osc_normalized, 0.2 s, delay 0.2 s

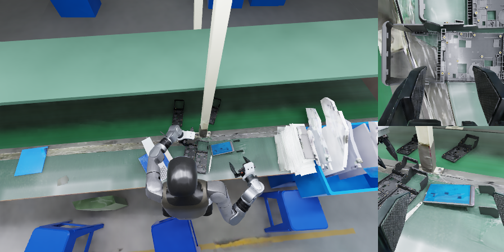R 165 -286 184, 89 34 -29, 35 -94 -3, 82. L 332 -24 69, -9 -47 -88, -98 19 -1, 46. Camera -107 -19 1131, 47 -1 -88, -3 -100 -1

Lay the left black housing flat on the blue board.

[0.000, 0.000, 0.000, 0.000, 0.000, 0.000, -1.00, 0.002, -0.004, -0.003, -0.005, -0.003, -0.003, -0.11]
